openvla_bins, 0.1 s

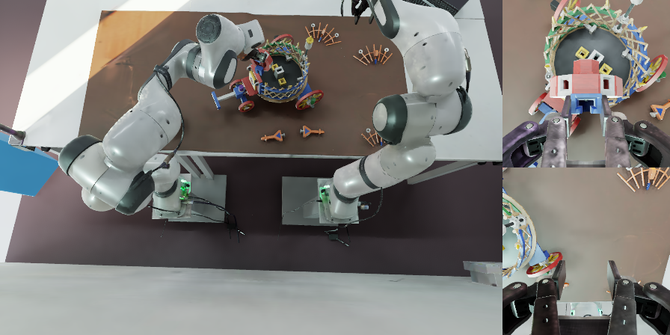R 406 -532 931, 5 27 96, 100 0 -5, 47. L 20 -408 946, 36 -20 91, 85 48 -24, 31. Camera 1142, 0 -25 -97

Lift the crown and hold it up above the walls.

128 128 128 128 128 128 134 138 126 128 134 132 126 0
